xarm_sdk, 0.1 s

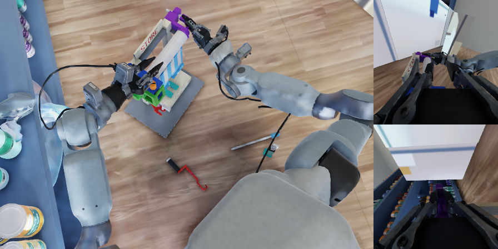R 591 -439 360, 100 -9 2, 2 -2 -100, 14. L 499 -228 475, 3 -97 -22, -98 -8 21, 30. Camera 116 44 1433, 19 -20 -96, -72 -69 0
right.set_servo_cartesian([590.8, -438.9, 359.8, -88.8, -1.1, -95.0])
right.set_gripper_position(115)
left.set_servo_cartesian([498.7, -228.3, 475.5, 137.2, -72.3, -43.8])
left.set_gripper_position(252)

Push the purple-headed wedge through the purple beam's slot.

right.set_servo_cartesian([592.8, -437.1, 359.9, -89.0, -1.1, -94.8])
right.set_gripper_position(0)
left.set_gripper_position(253)
